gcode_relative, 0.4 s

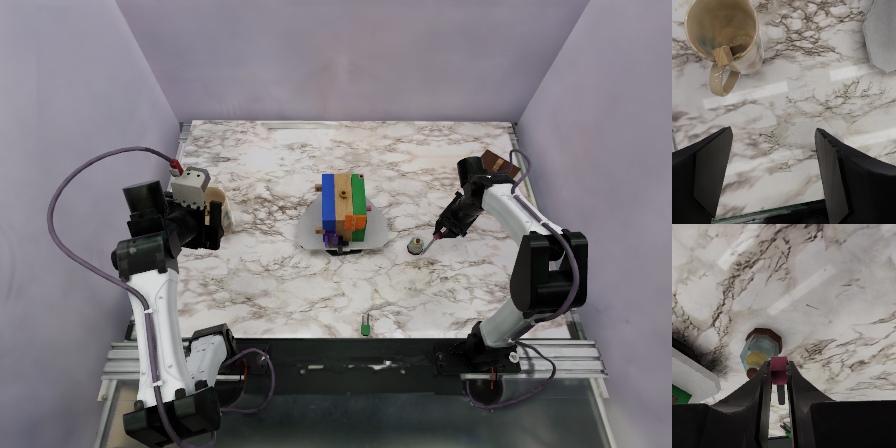R 311 -244 74, 21 8 -97, -64 -74 -20, 12. L 234 325 241, 73 -14 -66, -19 -98 -1, 67. Camera -162 46 951, 50 -1 -87, -1 -100 1

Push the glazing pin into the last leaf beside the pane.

T1 G91 G1 X42.0 Y24.5 Z31.4 A5.5 B-12.6 C7.9 S0.0
T2 G91 G1 X0.0 Y0.0 Z0.0 A0.0 B0.0 C0.0 S67.9
